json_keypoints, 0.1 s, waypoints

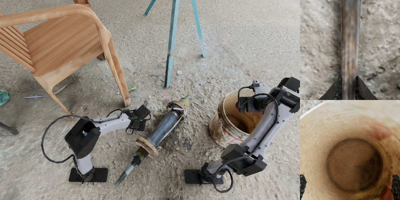R 277 -475 303, 47 -1 -88, 2 -100 2, 94. L 279 53 18, 25 -9 -96, -23 -97 3, 17. Camera -101 -20 954, 52 1 -85, 1 -100 0
{"right": {"points": [221.2, -473.4, 409.1, 276.2, -417.6, 301.8, 278.7, -531.5, 304.4]}, "left": {"points": [249.0, 63.8, 133.8, 275.0, 35.2, 18.7, 283.4, 70.7, 17.5]}}

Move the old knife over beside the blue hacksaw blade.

{"right": {"points": [221.2, -473.3, 409.2, 276.1, -417.5, 301.9, 278.7, -531.4, 304.5]}, "left": {"points": [260.1, 55.0, 139.3, 296.8, 31.4, 27.1, 301.3, 50.8, 26.2]}}
